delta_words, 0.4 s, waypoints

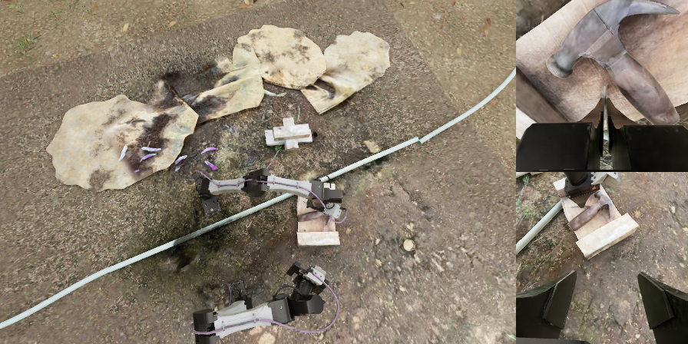R 202 1136 1, 46 43 78, 86 1 -51, 86. L 268 1314 287, 24 96 -13, -48 0 -87, 3. Camera 1512, 0 94 33, 100 0 0

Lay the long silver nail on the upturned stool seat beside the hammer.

R left 1 down 1 away 1 tipaway 0 open 1 L up 1 tipaway 0 close 3
